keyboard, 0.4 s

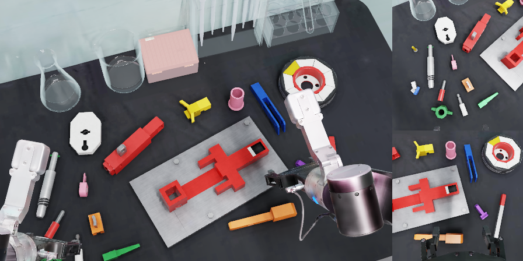R 171 934 376, -15 84 52, 95 -2 30, 69. L -240 931 245, 8 93 35, 99 -3 -17, 69. Camera 1089, 0 90 44, 100 0 0

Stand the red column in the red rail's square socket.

L> d2 f3 w10 i2 e3 l1 x25
